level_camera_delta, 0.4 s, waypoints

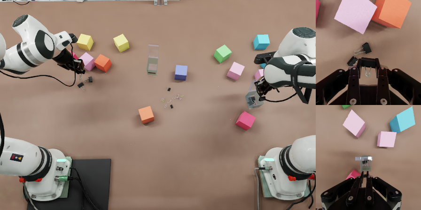R 474 907 401, 4 99 -16, 98 -1 18, 14. L -399 938 534, 29 96 -5, 94 -29 -17, 30. Camera 1036, -1 94 35, 100 1 0

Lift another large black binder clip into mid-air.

R499502501499499501486 L500503501500501500470
